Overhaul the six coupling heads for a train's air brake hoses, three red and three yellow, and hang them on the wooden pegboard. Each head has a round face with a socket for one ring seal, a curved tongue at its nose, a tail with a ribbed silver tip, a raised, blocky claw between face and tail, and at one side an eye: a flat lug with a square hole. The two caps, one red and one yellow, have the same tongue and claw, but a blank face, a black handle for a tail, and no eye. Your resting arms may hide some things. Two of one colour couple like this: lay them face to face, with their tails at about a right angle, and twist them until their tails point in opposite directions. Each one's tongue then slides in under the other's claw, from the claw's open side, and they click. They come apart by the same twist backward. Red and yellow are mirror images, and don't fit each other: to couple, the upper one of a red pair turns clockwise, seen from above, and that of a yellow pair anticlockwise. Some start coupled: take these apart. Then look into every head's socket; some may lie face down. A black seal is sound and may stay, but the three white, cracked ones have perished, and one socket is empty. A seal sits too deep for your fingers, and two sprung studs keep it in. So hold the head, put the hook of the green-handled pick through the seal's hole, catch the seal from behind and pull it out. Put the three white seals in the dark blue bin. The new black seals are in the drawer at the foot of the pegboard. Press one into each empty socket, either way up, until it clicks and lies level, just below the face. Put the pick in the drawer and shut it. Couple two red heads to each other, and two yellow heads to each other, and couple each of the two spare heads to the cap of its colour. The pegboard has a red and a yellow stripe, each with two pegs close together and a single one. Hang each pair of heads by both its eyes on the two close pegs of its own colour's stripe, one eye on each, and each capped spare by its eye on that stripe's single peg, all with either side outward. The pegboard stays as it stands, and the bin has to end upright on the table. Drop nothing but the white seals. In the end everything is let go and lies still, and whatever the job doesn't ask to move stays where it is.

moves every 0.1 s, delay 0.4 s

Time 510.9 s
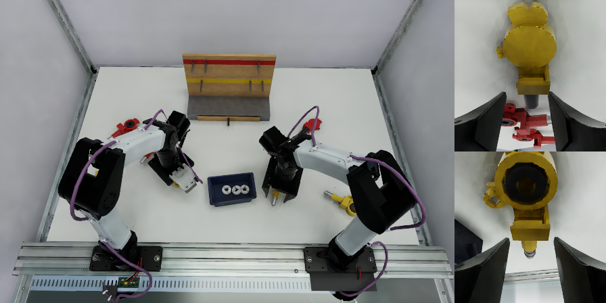C560 R538730343499600504595502468054 L451730369500600503429502430053

R499506499 L497504500
R498502500
R498499502
R498498502
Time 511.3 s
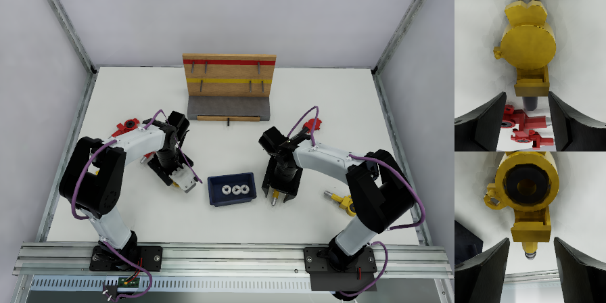C560 R538731342499600503595502468054 L450731369500600502430501429053

R498498503
R498498503
R498498503
R498498503
